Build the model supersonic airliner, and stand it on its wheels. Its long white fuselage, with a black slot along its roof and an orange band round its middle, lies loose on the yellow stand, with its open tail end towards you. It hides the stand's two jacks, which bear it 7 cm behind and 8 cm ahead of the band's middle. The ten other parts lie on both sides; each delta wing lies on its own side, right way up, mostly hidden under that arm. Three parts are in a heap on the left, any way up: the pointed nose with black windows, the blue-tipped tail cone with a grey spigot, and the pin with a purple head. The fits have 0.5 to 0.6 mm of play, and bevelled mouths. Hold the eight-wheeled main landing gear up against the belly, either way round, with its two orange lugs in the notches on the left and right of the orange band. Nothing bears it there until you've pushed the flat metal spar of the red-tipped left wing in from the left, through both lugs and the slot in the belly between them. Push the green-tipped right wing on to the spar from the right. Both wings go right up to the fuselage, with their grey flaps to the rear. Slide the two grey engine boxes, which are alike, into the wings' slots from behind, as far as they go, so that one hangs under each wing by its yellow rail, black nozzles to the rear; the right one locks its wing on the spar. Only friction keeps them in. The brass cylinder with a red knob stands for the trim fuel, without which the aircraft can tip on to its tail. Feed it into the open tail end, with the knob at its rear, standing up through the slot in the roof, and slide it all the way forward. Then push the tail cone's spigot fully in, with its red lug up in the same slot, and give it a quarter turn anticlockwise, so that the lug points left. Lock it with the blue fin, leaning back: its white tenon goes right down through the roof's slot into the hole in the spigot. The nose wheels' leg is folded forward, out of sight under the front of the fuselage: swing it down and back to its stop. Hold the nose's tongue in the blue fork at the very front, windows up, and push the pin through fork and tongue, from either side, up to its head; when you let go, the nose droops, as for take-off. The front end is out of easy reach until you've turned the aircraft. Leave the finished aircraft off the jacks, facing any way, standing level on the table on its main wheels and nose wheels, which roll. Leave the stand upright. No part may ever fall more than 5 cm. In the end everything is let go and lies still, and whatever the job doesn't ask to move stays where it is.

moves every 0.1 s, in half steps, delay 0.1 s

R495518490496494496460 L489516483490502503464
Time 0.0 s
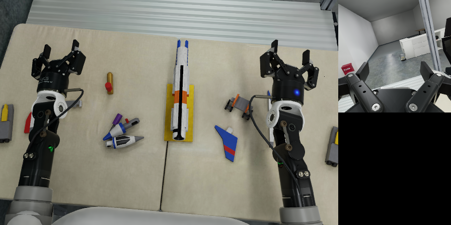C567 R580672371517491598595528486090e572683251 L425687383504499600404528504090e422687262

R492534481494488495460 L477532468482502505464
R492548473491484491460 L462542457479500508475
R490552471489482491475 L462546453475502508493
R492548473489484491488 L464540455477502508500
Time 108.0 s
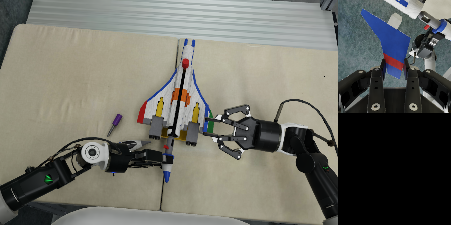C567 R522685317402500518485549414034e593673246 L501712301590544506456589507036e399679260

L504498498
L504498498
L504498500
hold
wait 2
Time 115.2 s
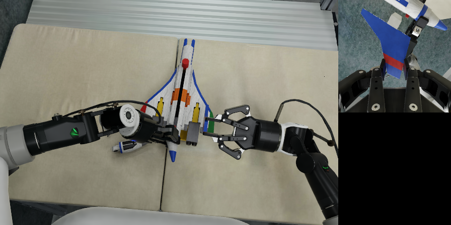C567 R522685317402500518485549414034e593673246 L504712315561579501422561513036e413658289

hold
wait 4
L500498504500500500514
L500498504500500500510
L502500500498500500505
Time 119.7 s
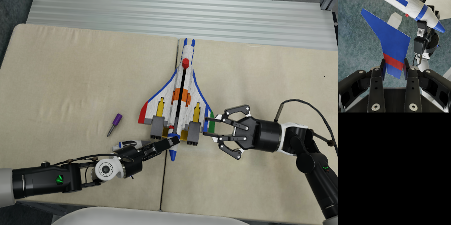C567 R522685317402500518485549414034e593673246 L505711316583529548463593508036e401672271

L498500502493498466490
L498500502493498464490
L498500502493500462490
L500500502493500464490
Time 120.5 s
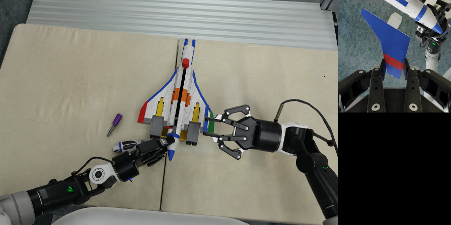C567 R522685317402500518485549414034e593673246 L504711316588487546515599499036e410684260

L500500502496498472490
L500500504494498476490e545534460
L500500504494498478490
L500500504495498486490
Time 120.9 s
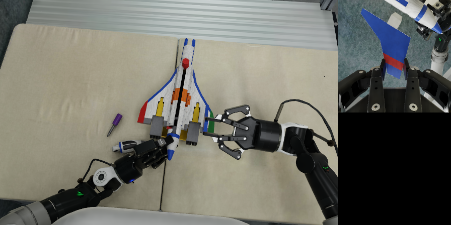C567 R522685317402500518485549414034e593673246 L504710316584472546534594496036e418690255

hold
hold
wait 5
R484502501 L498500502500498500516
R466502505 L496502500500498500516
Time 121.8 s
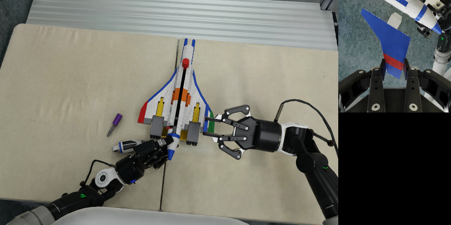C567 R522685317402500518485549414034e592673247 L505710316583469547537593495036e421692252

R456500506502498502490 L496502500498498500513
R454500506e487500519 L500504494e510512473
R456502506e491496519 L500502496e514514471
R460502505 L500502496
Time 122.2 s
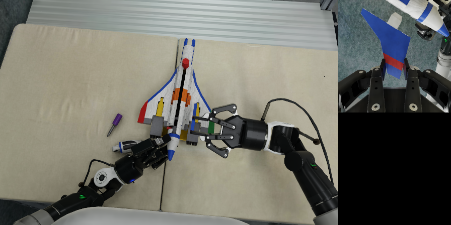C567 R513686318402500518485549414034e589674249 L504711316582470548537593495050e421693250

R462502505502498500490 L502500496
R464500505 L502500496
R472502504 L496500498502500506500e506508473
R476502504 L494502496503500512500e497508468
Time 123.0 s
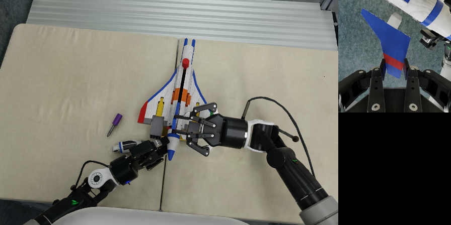C567 R503687320401499517485549414034e584676253 L501711314586482548522598498050e415693244

L458502479507502536500e438480475
L459500483509504533500
L467496491510514529500
L474492498510520525500
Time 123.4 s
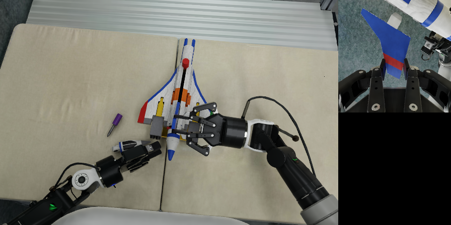C567 R503688320401500517486550414034e585675253 L494710310590501544497600503050e403688242

L479490508512522525500
L481492510512526525500
L481496512512526523500
L481498514512524523500
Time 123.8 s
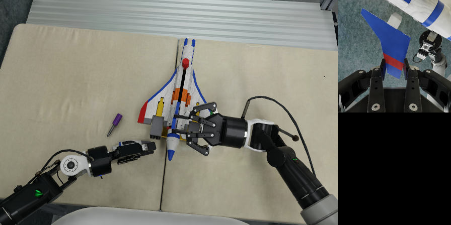C567 R503687320401500517485550414034e585675254 L490709311595514527482597513050e396682249

Re508492503 L481502512510524523500
Re508490503 L481500514512526523500
L481502514512526523500
L483502513512524523500
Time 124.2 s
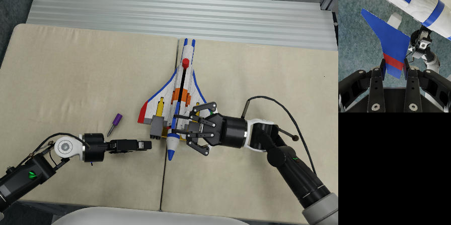C567 R503687320401500517486550414034e585674254 L487710312595529510470592525050e394677257

L483504513512524523500
L483504513512526523500
L483504513512526523500
L483504513512524523500
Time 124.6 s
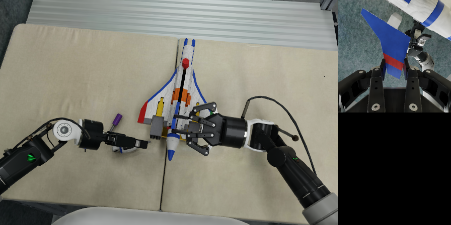C567 R503687320401500517486550414034e585674254 L483711313589545495461584538050e395672266

L485504511512526521500
L487506511512526521500
L487508513512526521500
L487508511510526521500
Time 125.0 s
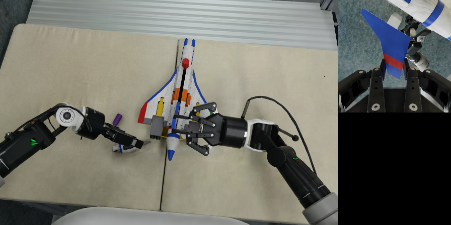C567 R503687320401500517485550414034e585674254 L479713315579559483457573553050e398667273

L487508511510524523500
L489508511512526523500
L489510511512526521500
L489510511512526521500
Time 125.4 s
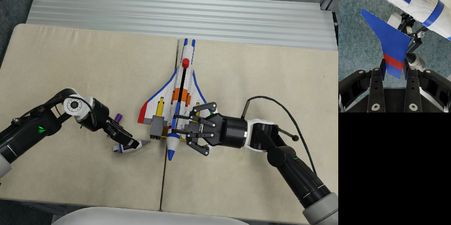C567 R503687320401500517485550414034e586674254 L475716317563573474457561566050e402663280

L487512511510526521500
L489512511510526521500
L489516511512526521500
L489516509512526521500
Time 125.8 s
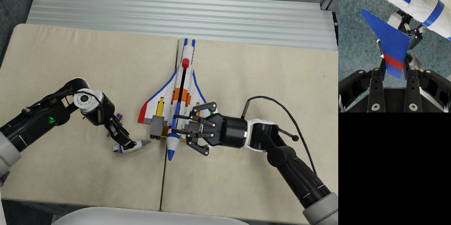C567 R503687320401500517485550414034e586674254 L472719318544584469462549579050e408660285

L487518509510526523500
L487518509510526523500
L493518509509522517500
L495516506507516513500
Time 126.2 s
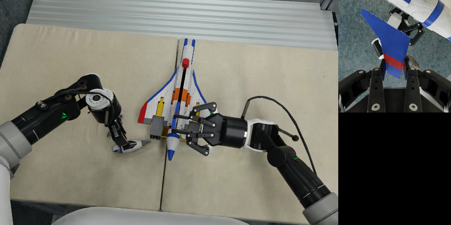C567 R503687320401500517485550414034e586674254 L468723320524592469471537588050e413658289

L494514504505514512500e517482515
L496512504503512510500e515480515
L495508506505510510500
L498510504505508508500
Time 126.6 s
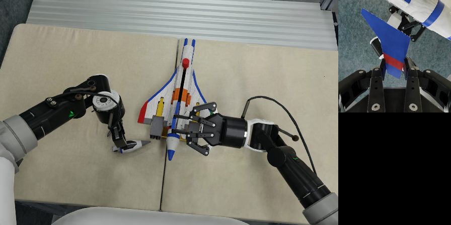C567 R503687320401500517485550414034e586674254 L466726321513595470477532592050e417656291

L498512502505510508500
L500508502502506506500
L504502502e507490507
L502500502e502490506
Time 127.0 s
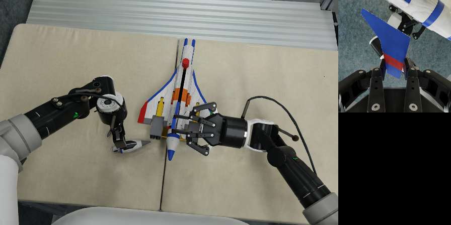C567 R503687320401500517485550414034e586674254 L466728321508596472481529594050e419656292

L500498504
hold
hold
hold
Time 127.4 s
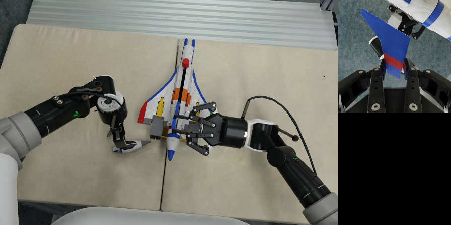C567 R503687320401500517485550414034e586674254 L466728322508596472481529594050e419654292

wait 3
R502504500500498498490
R502510500500498494490
R502514500500498494490
R500516500
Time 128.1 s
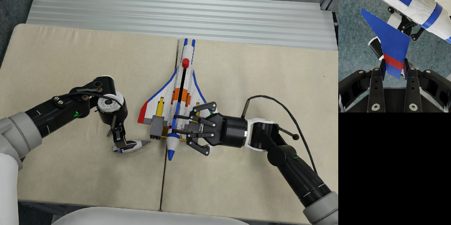C567 R503689320401502516487550414034e586673255 L466728322507596472480529594050e419655292

R500510500
R498510500
R500514500
R500514500
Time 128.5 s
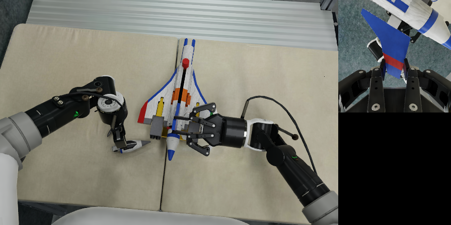C567 R503690320401502515488550414034e585673255 L466728322507596472480529594050e419655292

R500516500
R500518500
R502516500
R500512498
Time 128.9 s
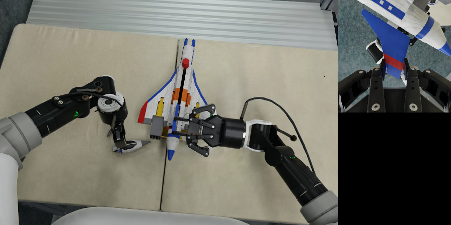C567 R503693320401502515488550414034e584674255 L466728322507596472480529594050e419655292

R500516498
R500518500
R500518500
R500516500
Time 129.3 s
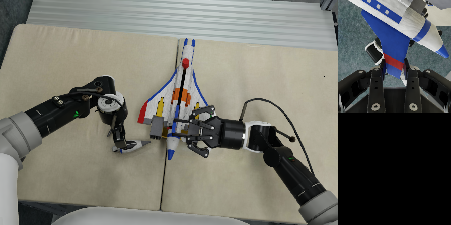C567 R503694320401502515488550414034e584674255 L466728322507596472480529594050e419655292

R502516500
R502514502
R502514502
R502512500
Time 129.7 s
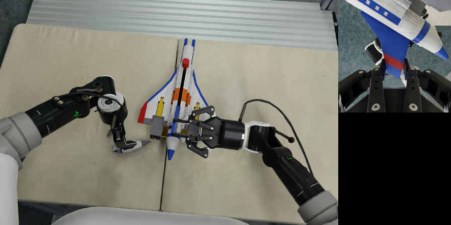C567 R503695320401501515488550414034e583674256 L466728322507596472480529594050e419655292

R502512500
R502512502
R502512502
R502512500
R504512500
R504510500
R502508500
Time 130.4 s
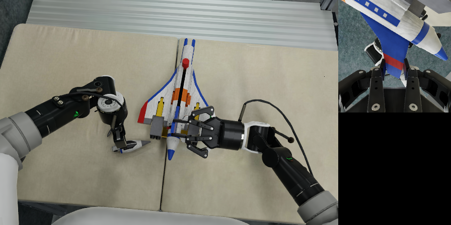C567 R502695320401501515488550414034e583675256 L466728322507596472480529594050e419655292

R502508500500502498518 L502510498502500500500
R504508500500502498518 L504520496504500502500
R512506499498500498516 L505542488
R518498499 L507560481
R522498498502500498500 L503546484
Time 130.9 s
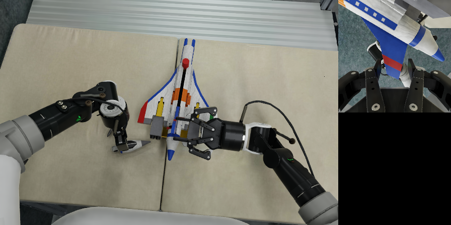C567 R504697320401503516488550414051e584674255 L467734321507596475480526594050e420657291

R522498498 L503524490
R520498498504498496500 L502508498
R520498500505498494500
R514496503507496489500 L500500498500500502460
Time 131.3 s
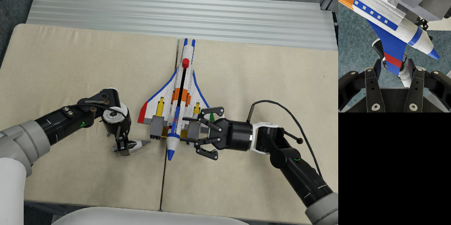C567 R509697320401506515490552415052e586673255 L467738319507596474480527594050e422660291

R506498505509496485500 L500500498500500502460
R503498508511496485500 L500500500500502500462e498488506
R501500508513494483500 L500500500500500500465e498488506
R499500508513494483500 L498500502502500500465
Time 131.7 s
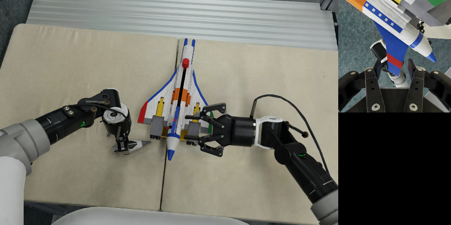C567 R510697321402515513498558419052e588670256 L467738319506596474480527594036e422659291

R497496510511494483500 L498500500502500500465
R497498508511494481500 L496486500500496500490
R497498510513494481500 L496474500500494500490
R499498508513494483500 L493472507500484500490
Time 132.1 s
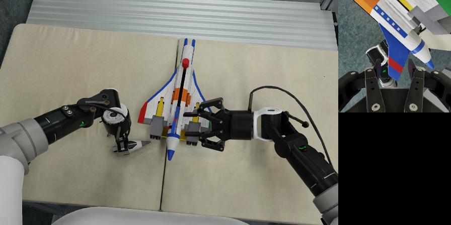C567 R510698323405528512509564424052e589667260 L467737319507596474479527594036e421658291

R497498508513494483500 L487476509500474500490
R497500510513494481500 L483484509502468500490
R497498510513494483500 L481490508502464500490
R497496508511494483500 L480494506500462500490
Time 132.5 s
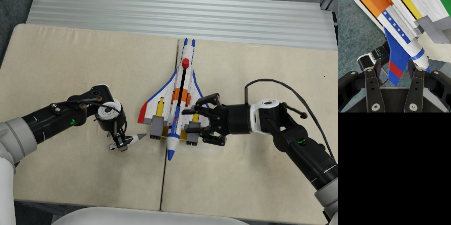C567 R510698326409539511521569431052e589664263 L465733320511596476461526588036e415656290

R497498508511494481500 L481496508500462500490
R497498510513494483500 L483496507500464500490
R497498508513494483500 L480496506500464500490
R497500508511494481500 L480498506500464500490
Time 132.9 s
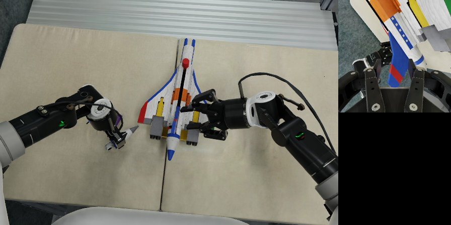C567 R510698328415551512533571438052e589660266 L461732322517596480438526574036e409656288

R495498508511494483500 L480498506500464500490
R495498508513494483500 L482498505502462500490
R495498508513494483500e500472520 L481498508502462500490
R495498508513494483500e500470522 L480500506500464500490
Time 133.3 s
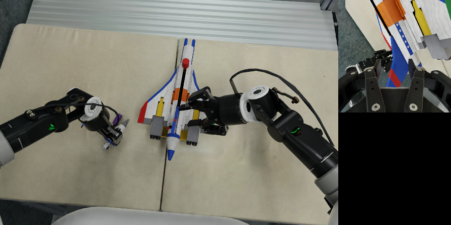C567 R510699330422561514545570445052e588657269 L458731323522596486420526554036e404657285

R499496510513494481500 L480500506500464500490
R499498510511494481500 L482500505500464500490
R495498508513492483500 L480500506500464500490
R495498508513492483500 L480502506500464500490
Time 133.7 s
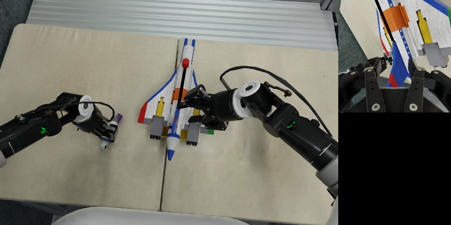C567 R510699332430570517556568453052e588652272 L454731325525596492408527530036e400658282

R495498508511494481500 L480502506500464500490
R495498508511494481500e492470521 L480502506500464500490
R495498508513494483500e494468521 L480502506500464502490
R497496510513494483500 L480502506500464502490
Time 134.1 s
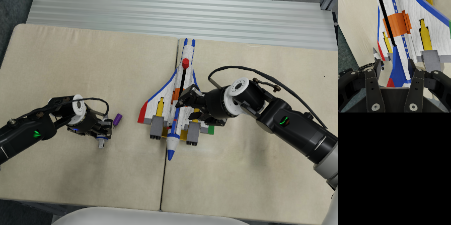C567 R510700334440577520567563461052e586648276 L450731326527596499404527504036e397660279

R495498508513494483500 L482502505502464500490
R495500508513494481500 L480502504500464500490e492522477
R495500508511492481500e485470519 L480504502500464500490
R495498508511492483500e486466521 L484506503500464500490
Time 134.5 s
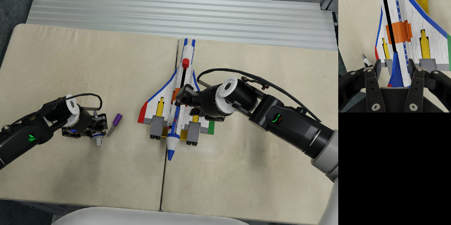C567 R510700337450583526577556469052e584645279 L446731328526596507406527477036e395663275

R497494512513494483500 L486506501498464500490
R495496508513494481500 L488504503500464500490
R495500508513494481500 L475498510502466506490
R493500509511494483500 L471494514502464506490e484452519
